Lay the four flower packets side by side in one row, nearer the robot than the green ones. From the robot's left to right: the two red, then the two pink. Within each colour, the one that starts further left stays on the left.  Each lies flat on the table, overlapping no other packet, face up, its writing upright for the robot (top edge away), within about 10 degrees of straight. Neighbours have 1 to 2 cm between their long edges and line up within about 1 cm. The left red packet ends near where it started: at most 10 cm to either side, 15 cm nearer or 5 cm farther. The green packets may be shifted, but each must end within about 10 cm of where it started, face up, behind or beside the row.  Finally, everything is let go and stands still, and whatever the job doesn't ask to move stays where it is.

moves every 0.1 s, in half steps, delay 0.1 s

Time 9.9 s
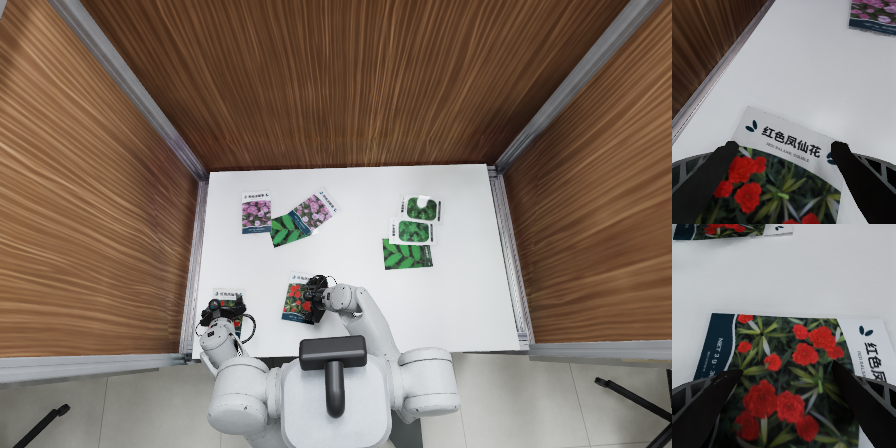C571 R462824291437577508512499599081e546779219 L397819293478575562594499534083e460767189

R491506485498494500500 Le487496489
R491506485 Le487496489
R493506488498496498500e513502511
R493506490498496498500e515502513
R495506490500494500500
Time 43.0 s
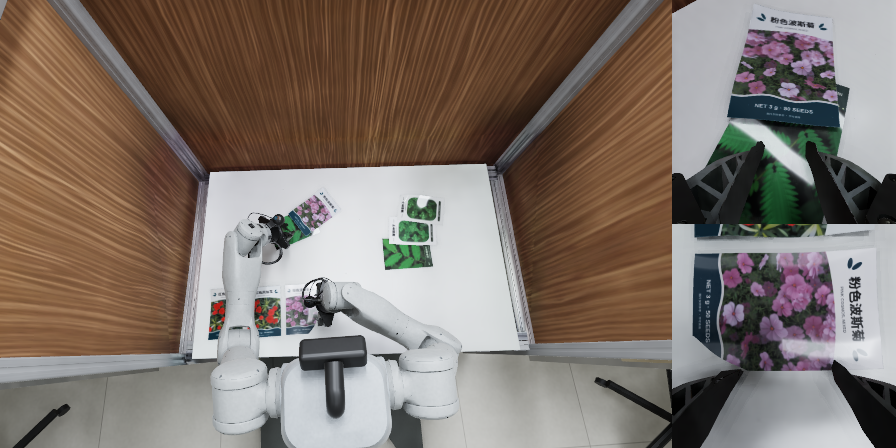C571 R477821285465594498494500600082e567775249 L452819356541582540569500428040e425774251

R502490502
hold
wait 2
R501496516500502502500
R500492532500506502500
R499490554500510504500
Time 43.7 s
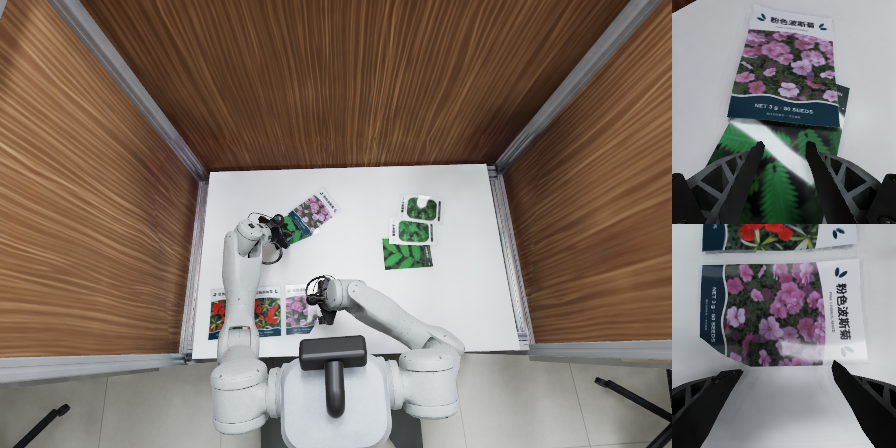C571 R478819288463593498497501600082e568775250 L452819356541582540569500428040e425774251

R498488566500512506500
R501488574500514504500e494492536
R499488574500514504500e494490540
R503492578502514504500
R501492574500514504500
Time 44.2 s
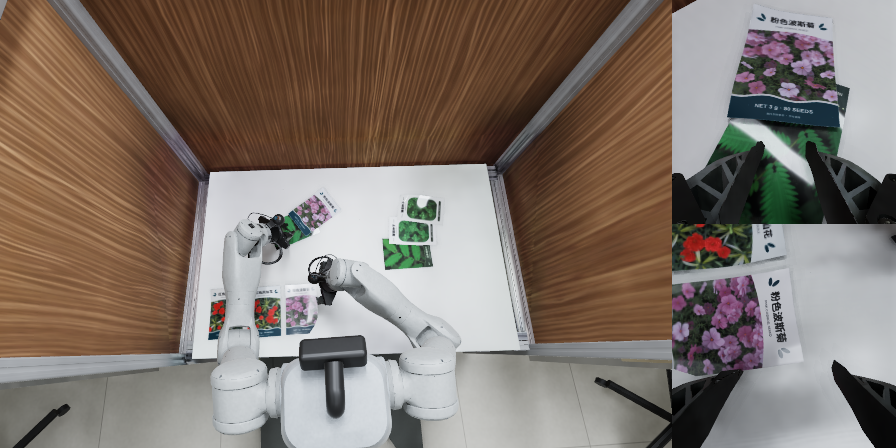C571 R477816306459591502508501600082e564774256 L452819356541582540569500428040e425774251

R499494574500514504500
R497494574500514506500
R499496574500514506500e488490531
R501496574500514506500e488488533
R505498576502514504500
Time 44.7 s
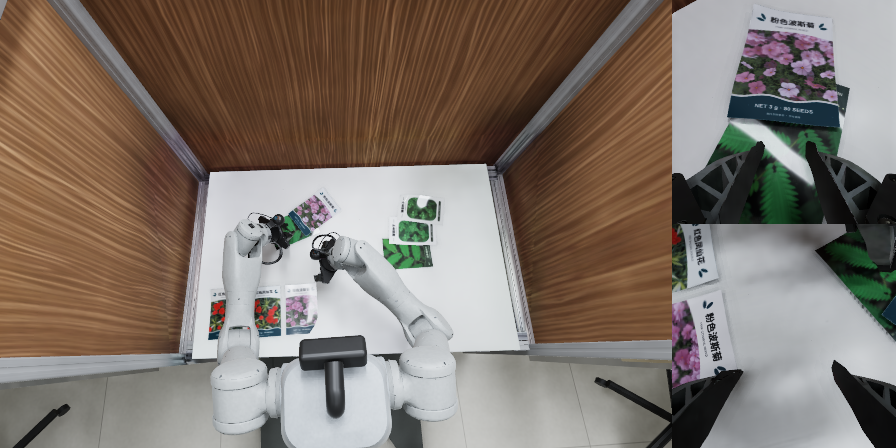C571 R477814324455589507520502598082e559773263 L452819356541582540569500428040e425774251

R500498572502514504500
R500500572500514504500
R500500572500514506500
R499502574502514506500
R500504572502514506500
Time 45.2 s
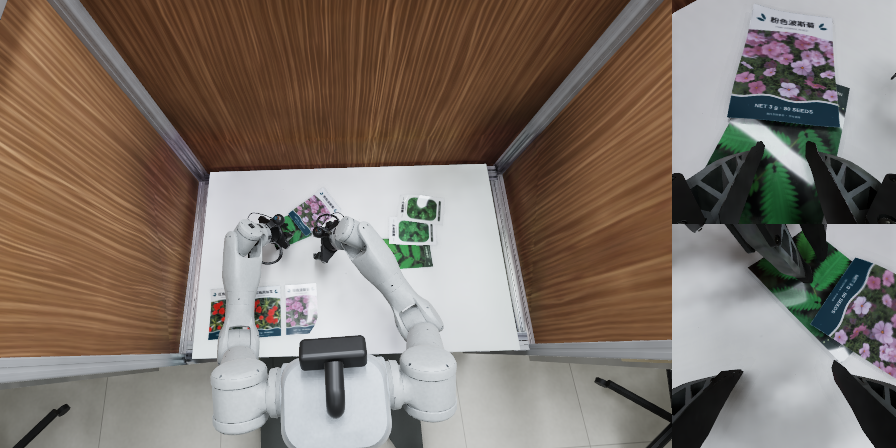C571 R477815343452587514532502595082e552771269 L452819356541582540569500428040e425774251

R500506572500514506500
R500506572500514506500
R500506572500514504500
R500508570500514504500
R500508564502512506500
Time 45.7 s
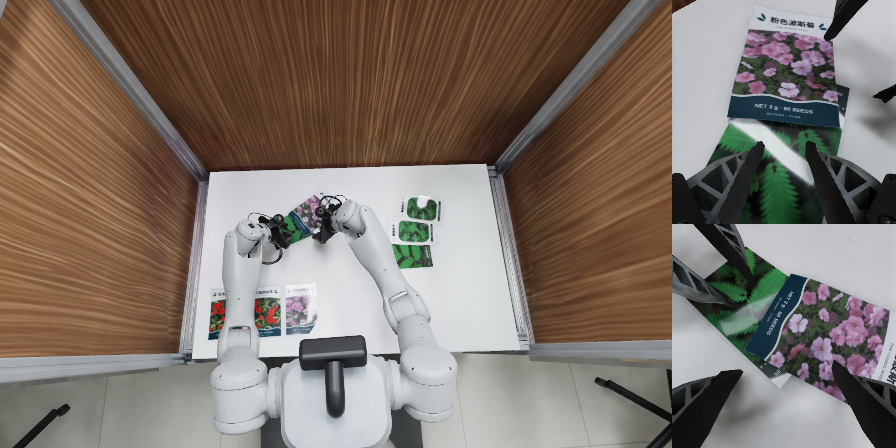C571 R476816361450584521543503590082e544767276 L452819356541582540569500428040e425774251

R501508554502510504500
R499508544500510504500
R497502524500506502500
R501504518500504502500
R501504522
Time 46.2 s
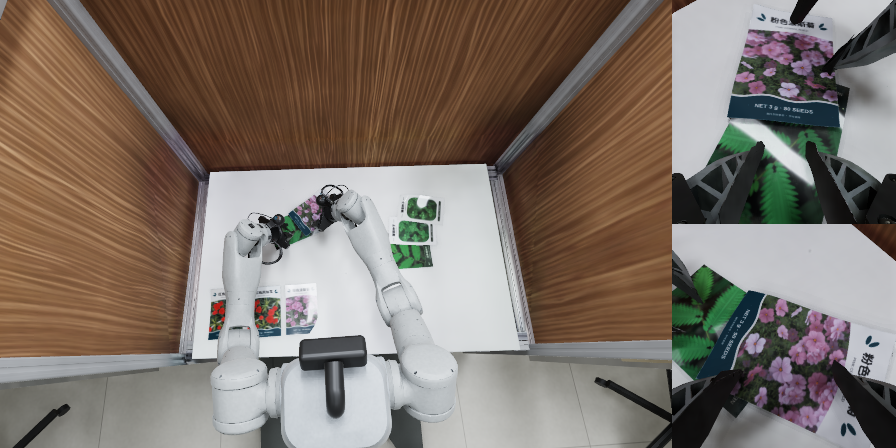C571 R476818371449583525549504587082e538764280 L452819356541582540569500428040e425774251

R501504522500504502500e477488511
R499502520e478492507
R495502512498504502500
R499500512
R499500512500502502500
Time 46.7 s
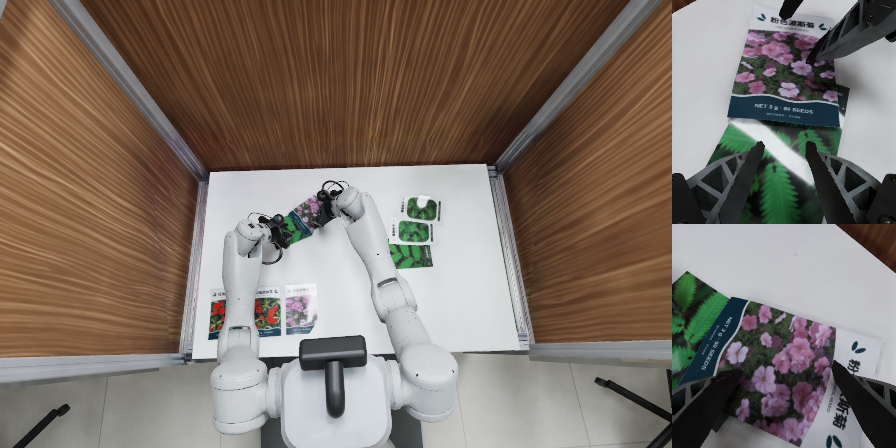C571 R476819375450582526551504586082e535762282 L452819356541582540569500428040e425774251

R501502512
R499504510500504500500
R497500510
R498500504
hold
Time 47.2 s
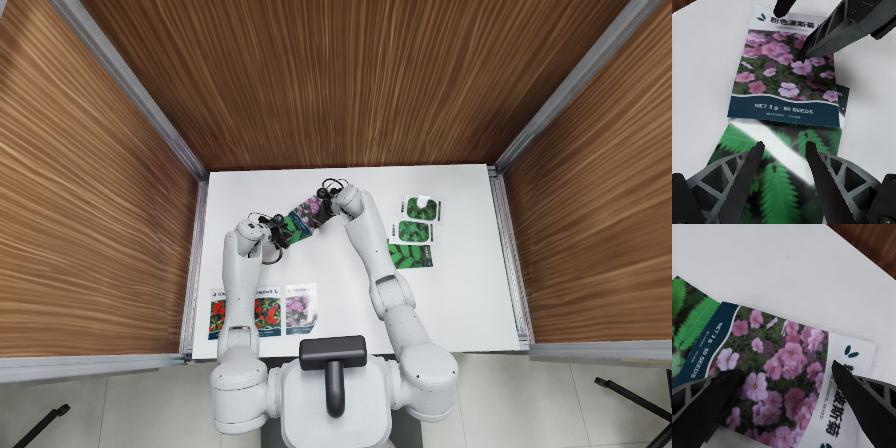C571 R476819377450582527553504585082e534760284 L452819356541582540569500428040e425774252

hold
hold
R502512500 L498512504
R502524498 L496526508
R500526496 L494526508
R498522496 L494518508
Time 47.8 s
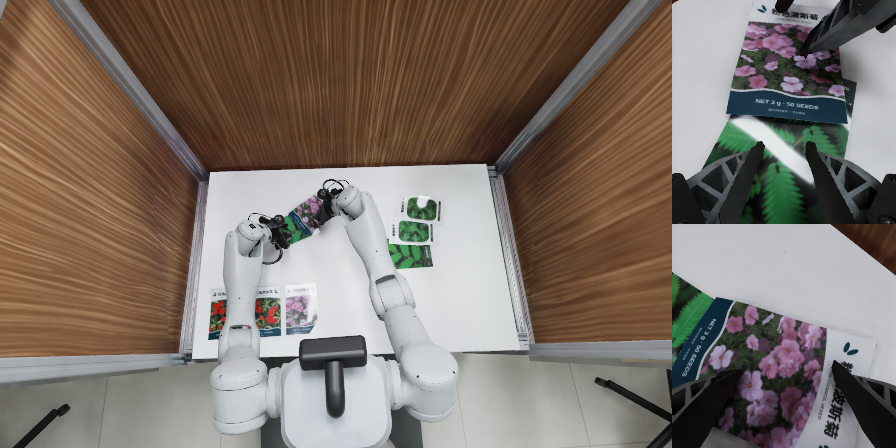C571 R476822377450582527553504585082e533760284 L451823357541582539569501427040e425774252

R500516496 L496510506
R500510498 L498508504
R504510492500498500500 L498506500
R511510487500496500500 L498506498
R519510479498492500500 L496506498
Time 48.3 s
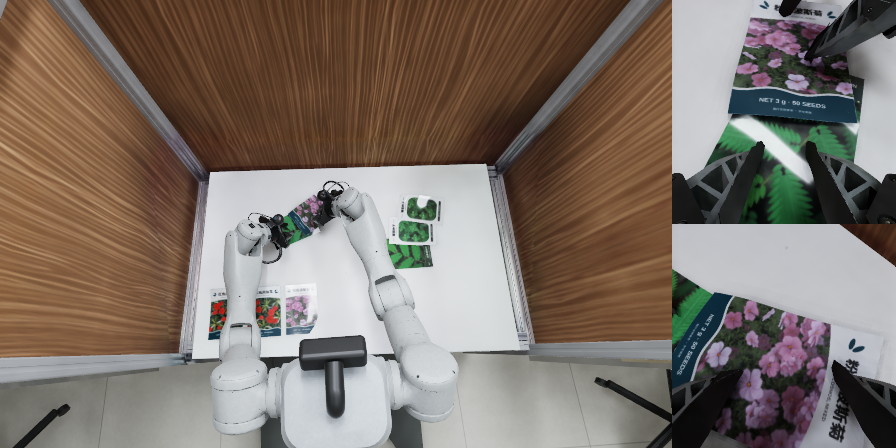C571 R476823377448581528551504586082e534761283 L451824358542582540569501427040e426773253

R524510475498490498500 L496506498
R530510472498486498500 L498506498
R534510466498484498500 L498506498
R538510464498484498500 L496506498
R534508464500484498500 L496506496
